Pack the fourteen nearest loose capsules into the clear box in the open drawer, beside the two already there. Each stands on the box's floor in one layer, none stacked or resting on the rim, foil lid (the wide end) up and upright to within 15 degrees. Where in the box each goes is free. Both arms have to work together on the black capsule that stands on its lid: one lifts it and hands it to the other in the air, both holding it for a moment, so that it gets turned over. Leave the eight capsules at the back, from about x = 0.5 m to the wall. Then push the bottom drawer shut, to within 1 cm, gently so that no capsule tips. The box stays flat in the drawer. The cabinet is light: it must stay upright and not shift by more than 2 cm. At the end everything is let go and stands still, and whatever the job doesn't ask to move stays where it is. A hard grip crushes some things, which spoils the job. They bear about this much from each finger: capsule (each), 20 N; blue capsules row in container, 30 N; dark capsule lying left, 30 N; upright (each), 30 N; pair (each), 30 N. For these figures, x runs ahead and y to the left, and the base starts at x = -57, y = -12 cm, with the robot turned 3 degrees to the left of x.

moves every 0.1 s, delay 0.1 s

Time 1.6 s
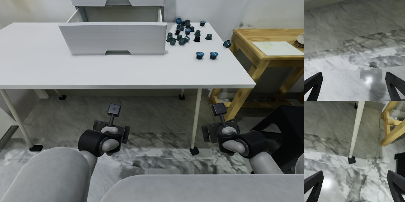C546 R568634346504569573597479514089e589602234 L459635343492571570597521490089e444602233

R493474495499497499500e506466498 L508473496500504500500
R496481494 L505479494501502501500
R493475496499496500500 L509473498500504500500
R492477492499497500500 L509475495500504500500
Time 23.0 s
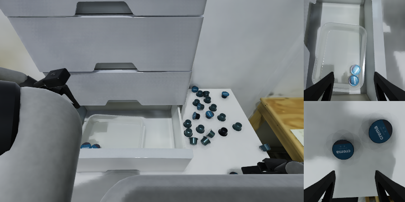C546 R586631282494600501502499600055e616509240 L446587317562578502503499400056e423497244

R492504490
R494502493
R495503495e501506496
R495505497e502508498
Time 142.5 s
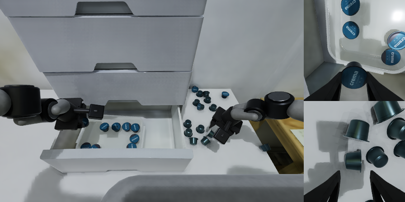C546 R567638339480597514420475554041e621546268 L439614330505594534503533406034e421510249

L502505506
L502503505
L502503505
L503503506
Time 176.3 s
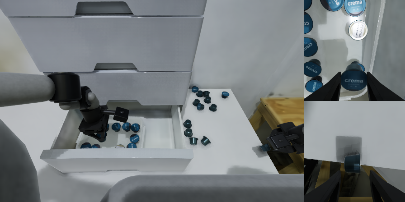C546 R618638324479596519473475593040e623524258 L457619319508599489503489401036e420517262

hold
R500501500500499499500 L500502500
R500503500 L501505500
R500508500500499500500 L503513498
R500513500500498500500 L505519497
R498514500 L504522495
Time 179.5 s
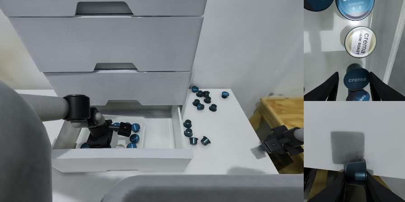C546 R617645325478596519469475592025e625530259 L459636317509599490502490401043e420525267

R501471500504493502500 L499473502499501494500
R493463499505490502500 L499461505500501492500
R484459499506488503500 L499455505500501491500
R469461500506486504500 L500453505500501491500
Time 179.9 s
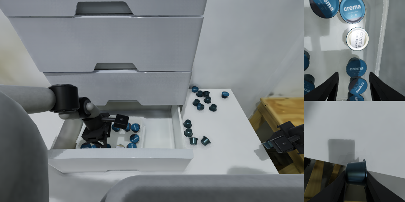C546 R615635323473594520460470587025e623524258 L459626318518598488498489401043e419520262

R463464500506486503500 L502453505501502490500
R461470499506488504500 L509463503501502492500
R467476499505490503500 L512473502500501494500
R469479499504491503500 L517478500499501494500
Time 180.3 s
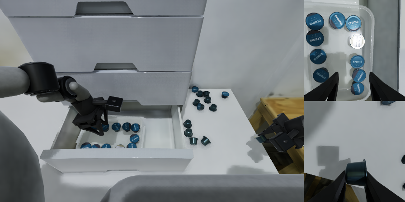C546 R599623323464591522447461575025e621514257 L462609320530595489495490401043e419514255

R478484500503494502500 L512484500500501496500
R479485500503493502500 L516486500500501496505
R474482499504491502500 L524486499500501495505
R466478500505489504500 L531483500500502495500
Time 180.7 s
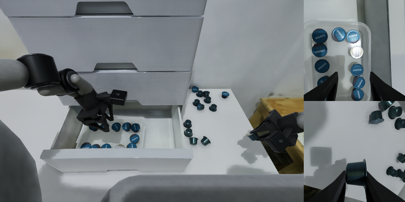C546 R590619322459589521441457568025e620512256 L468605321535593488493490401046e419513254

R479484501503493502500 L522488501500502497500
R479485500503493502500 L524489501501501497500
R472482500505490503500 L530488500500500496500
R466478500506488504500 L539485500501502494500
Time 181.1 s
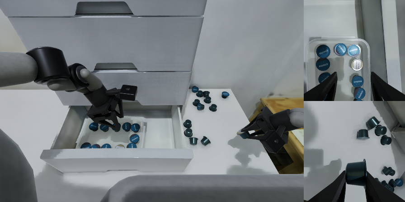C546 R579614321453586520436452560025e619510255 L477601321540591487492490401047e420513257

R480484502504493502500 L524490501501502496500
R478484502504492503500e503504495 L523491500500501496506
R471482501505489504500e504506495 L530488501500501494506
R465479500506487504500 L539486500501503492500e501508515
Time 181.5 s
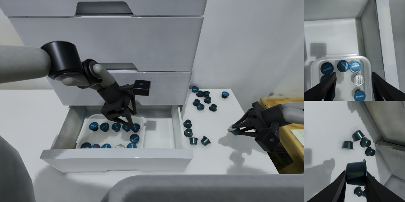C546 R569608321447583519432445549025e619510255 L488597322545588487490491401051e420514260

R479486499503492502500 L524492499500502495500e500506509
R481486500503492502500 L522495497499501494500
R475484500504490502500 L529492497498501492500
R468480500506487503500 L537489499499503490500
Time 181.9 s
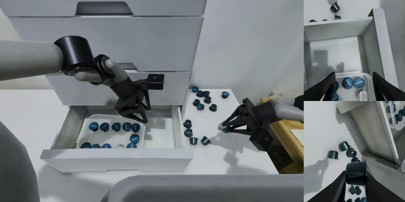C546 R558602320441579515429440536025e621513255 L501593322554583486486493401053e421516266

R471483499505489503500 L538487500500503489500
R478486499504491502500 L537488499500503488500
R480487499504491502500 L536488499500503488500
R484489499503493501500e502510500 L537489499499503488500
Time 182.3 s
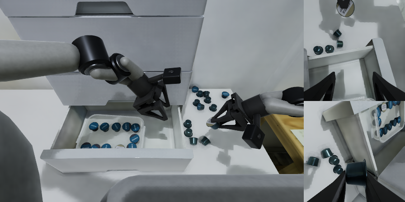C546 R549598320436576511428435524025e622517256 L515588322564575484481496402053e422520271

R489492499502496501500 L535491500499502489500
R494492503502497500500 L529494500500502491500
R499493504502498500500 L524497499500501493500
R501496501 L520499500500500495500
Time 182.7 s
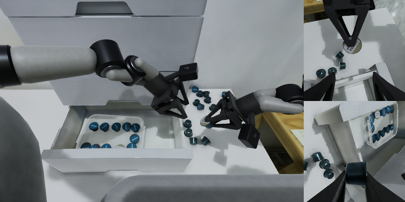C546 R544596319434574509428433518025e623520257 L529585321574565481476499403053e425526278

R501497501 L517500500499500496500
R501497501 L514500500500500497500
R501496501 L507500502
R501496501 L505501501
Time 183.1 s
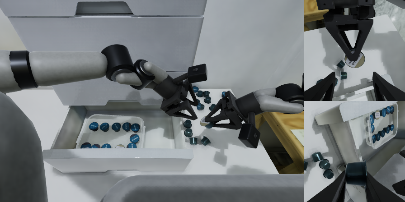C546 R544596319434574509428433518025e623520257 L534586321576562481476500403053e426529281

R501497501 L505503501
R501498501 L506504500
R501498501 L505505500
R500498501 L503504500e501508503
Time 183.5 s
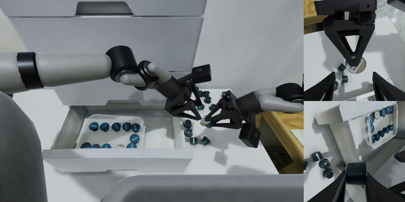C546 R544595319434574509428433518025e623520257 L537586321577561481476500403053e427530283

L502504500e500508502
L503503500
L504500498
L502499499
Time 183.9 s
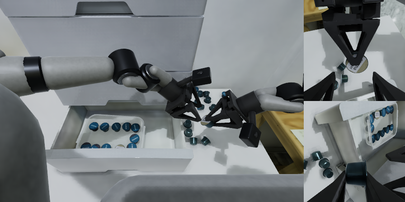C546 R544595319434574509428433518025e623520257 L538588321577561481477500403053e428532284

hold
hold
L501500499498499500500
L501501498497498500500
L504502497493494501500
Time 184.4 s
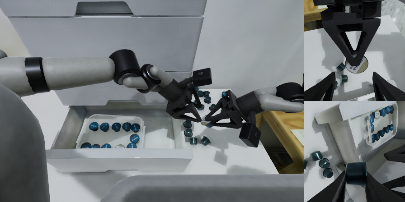C546 R544595319434574509428433518025e623520257 L538589321576562482478499403053e428533284

L505503496490491502500
L507504494490492502500
L508505494492493502500
L506504496494495501500
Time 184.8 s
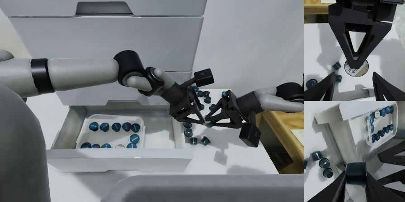C546 R544595319434574509428433518025e623520257 L540591320577562484491486401053e429534286

L505503496496498500500
L505504496497498500500
L505505496497498501500
L504505497497499501500
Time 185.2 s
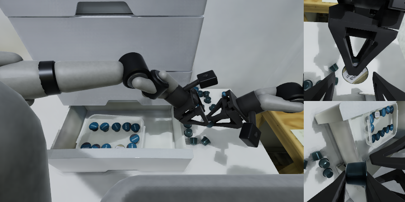C546 R544595319434574509428433518025e623520257 L542592319577561484493483402053e430536287

L504503498
L501503500499499500495
L499503501499499500495
L499503500499499500495
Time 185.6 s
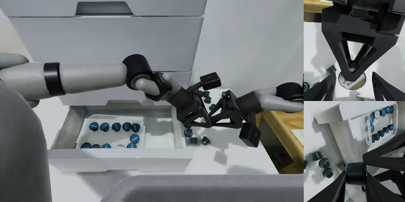C546 R544595319434574509428433518025e623520257 L544593318577561483493482402048e431537288

L499502501499499501495
L499502501499500501495
L499501501499500500495
L499501500499500500495
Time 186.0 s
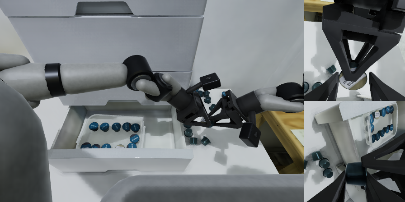C546 R544595319434574509428433518025e623520257 L544593319577561484494482402042e431537288

L499500499499500500495
L500500499499500500495
L500499499499500500495
L500499499499500500495
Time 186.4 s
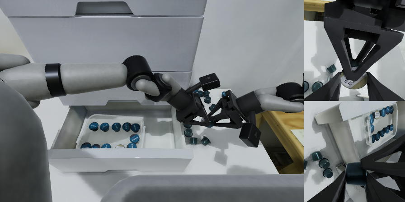C546 R544595319434574509428433518025e623520257 L543593319577561484494481402036e431537288

L500499499500500500495
L500499499500500500495
L500499499500500500508
R501499500500500499514
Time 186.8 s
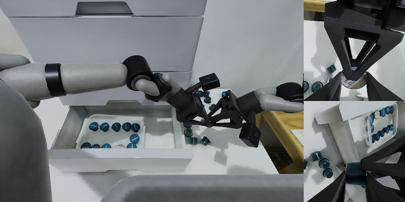C546 R544595319434574509428433518025e623520257 L543593319577561484494481402034e431537288

R500499500500500500514
R501500500500500500509
L500498501
L500498501
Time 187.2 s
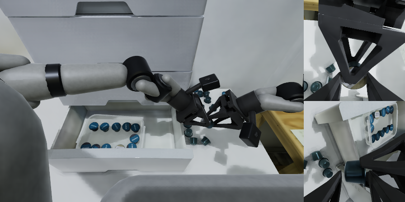C546 R544595319434575509427434517037e622519256 L543594318577561483494481402034e431537288

L500499501
R502497499500500498500 L500499502
R505494499501499497500
R512488499502498494500
R515483497503497492500
R515488501504496488500 L497498501501500501500
R514495504505495485500 L494496501501500502500
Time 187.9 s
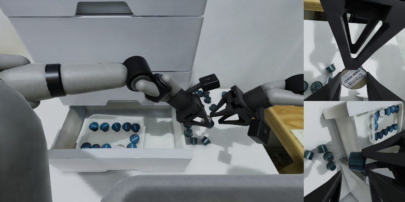C546 R550591320443582511419442512037e621515255 L543594318577561483494481402034e431536287

R506509509505494485505 L482497504503499506500
R500521513505493486505 L474497504504500509500
R493530514503494489505 L468499504505500510500
R491533514502496490500 L465502504505499511500
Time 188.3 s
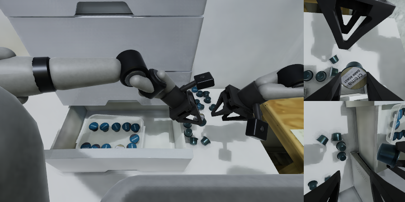C546 R551598324460591513408460500042e622522259 L534593320571569487497485401034e429531284

R491529515503497491500e498532522 L466502503505499511500
R491529515503496492500e494527522 L466502504506499511500
R491524520505495490500 L464505503505499512500
R490522521505496491500 L464505503505499512500
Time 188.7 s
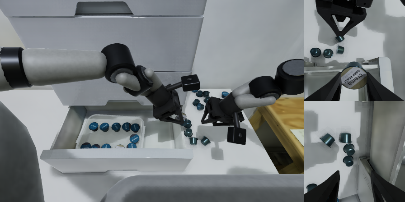C546 R549610331473595516404474494043e621536267 L520596321559580493500491400034e425524278

R490528513503496493500 L464504504506499512500
R492533509501496493500 L463504503506500512500
R492531507500497494500 L465504503505499511500
R491529507501498496500 L465503503505499512500
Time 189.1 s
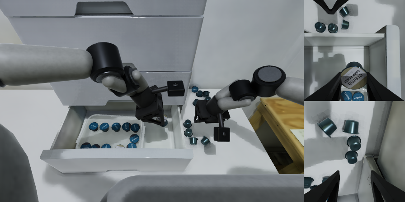C546 R546622338482596520402484489043e618549274 L506598322545589500503499400034e424518271

R492530506500498497500 L465503503506499512500
R494529503499498497500 L468502503505499511500
R495523501 L467503503505499511500
R495520500 L465503503506500512500e502484486
